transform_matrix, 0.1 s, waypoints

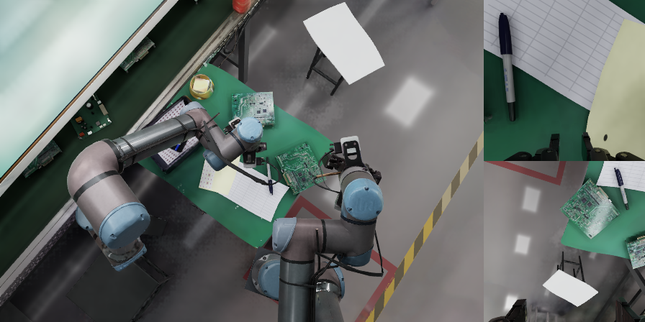R 379 -376 423, 49 -1 -87, 2 100 0, 88. L 393 -78 68, 2 2 -100, -37 93 1, 25. Camera 65 -165 1467, 20 7 -98, 34 -94 1
right matrix: -0.869 0.019 0.494 0.379 0.019 1.000 -0.005 -0.376 -0.494 0.005 -0.870 0.423; gripper: 0.088
left matrix: -0.931 -0.365 0.021 0.393 -0.365 0.931 0.018 -0.078 -0.026 0.009 -1.000 0.068; gripper: 0.025

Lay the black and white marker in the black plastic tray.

left matrix: -0.891 -0.454 0.006 0.359 -0.454 0.891 0.004 -0.164 -0.007 0.001 -1.000 0.055
